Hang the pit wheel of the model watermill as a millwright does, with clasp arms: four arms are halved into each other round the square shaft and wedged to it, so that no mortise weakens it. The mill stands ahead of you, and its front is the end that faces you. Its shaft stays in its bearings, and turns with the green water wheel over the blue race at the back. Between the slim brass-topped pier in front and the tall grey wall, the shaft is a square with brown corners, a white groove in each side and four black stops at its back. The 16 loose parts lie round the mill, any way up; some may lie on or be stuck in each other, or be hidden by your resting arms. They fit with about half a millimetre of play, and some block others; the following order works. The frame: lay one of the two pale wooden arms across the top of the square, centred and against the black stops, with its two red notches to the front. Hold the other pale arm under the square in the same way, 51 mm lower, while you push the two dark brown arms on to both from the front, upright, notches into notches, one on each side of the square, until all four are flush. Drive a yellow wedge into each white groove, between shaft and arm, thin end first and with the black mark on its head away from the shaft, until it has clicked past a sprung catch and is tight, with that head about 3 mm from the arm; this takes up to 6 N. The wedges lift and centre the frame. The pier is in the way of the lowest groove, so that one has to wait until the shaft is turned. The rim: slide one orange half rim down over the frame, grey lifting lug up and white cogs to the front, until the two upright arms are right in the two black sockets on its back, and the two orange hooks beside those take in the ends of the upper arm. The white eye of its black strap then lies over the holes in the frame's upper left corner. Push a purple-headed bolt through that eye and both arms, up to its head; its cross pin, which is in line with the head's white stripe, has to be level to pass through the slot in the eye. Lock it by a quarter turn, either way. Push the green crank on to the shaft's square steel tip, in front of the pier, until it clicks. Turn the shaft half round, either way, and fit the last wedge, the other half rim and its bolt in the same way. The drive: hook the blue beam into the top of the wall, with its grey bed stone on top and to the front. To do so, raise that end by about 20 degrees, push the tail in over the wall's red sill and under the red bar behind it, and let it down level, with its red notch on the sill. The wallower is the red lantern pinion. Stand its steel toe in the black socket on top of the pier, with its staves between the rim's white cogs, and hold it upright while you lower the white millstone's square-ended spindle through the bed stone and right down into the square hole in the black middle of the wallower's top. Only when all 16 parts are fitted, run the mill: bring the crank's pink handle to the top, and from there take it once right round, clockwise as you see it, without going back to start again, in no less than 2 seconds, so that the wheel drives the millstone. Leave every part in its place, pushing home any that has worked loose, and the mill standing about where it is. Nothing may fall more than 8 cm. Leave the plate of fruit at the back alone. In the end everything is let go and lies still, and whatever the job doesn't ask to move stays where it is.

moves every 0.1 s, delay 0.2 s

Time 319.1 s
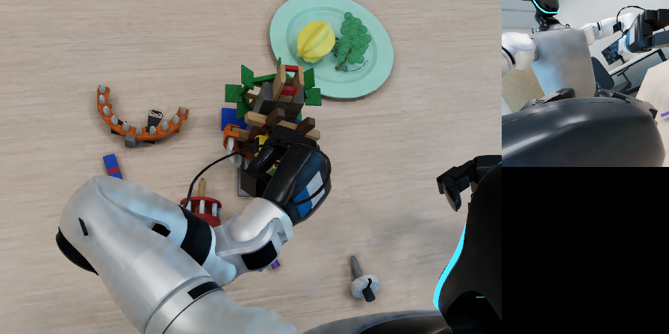C563 R600636302424471442436553556021e629609272 L532641319471573562586491551021e490609282

L480499507495484483500
L479501508495484483500
L478502509495484483500e490509485
L477503510495484483500e489510483
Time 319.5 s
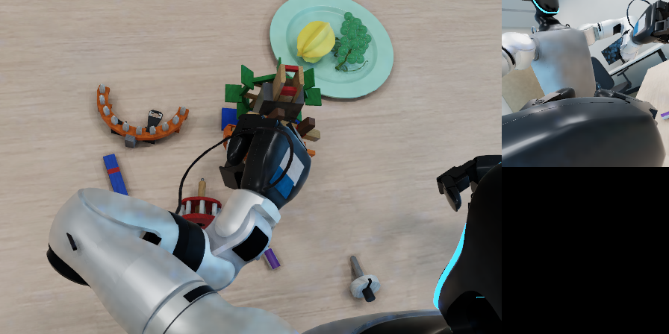C563 R600636302424471442436553556022e629609272 L526641321474580554573480565021e488610280

L478501511496484483500
L480500513497485483500
L478502512497484483500
L477504512496484483500
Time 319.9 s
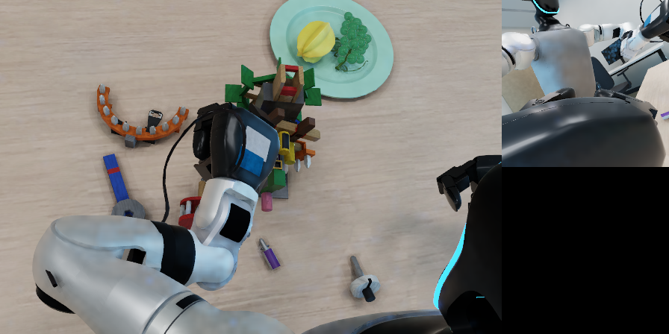C563 R600636302424471442436553556022e629609272 L517643324481588544553471580021e485613274

L476504512496484484500
L476505513496484484500
L477506513497484484500
L477506512497484484500
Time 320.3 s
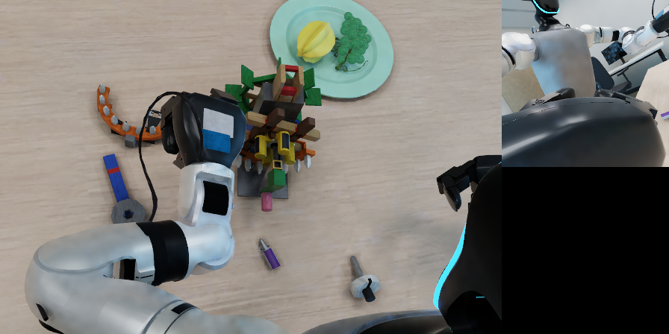C563 R600636302424471442436553556022e629609272 L508645327490593536529468590021e484615271

L479507511497484483500
L479507511497484483500
L481509511496484484500
L481510511496484484500
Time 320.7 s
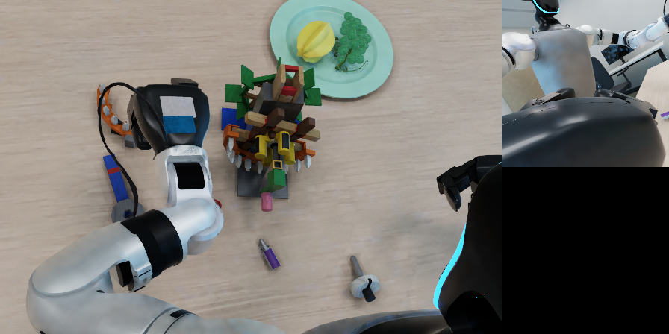C563 R600636302424471442437553556022e629609272 L501649331503595531503469595021e484618269

L483512510496484484500
L484513509496484484500
L490508505498490490500
L492508504498491491500
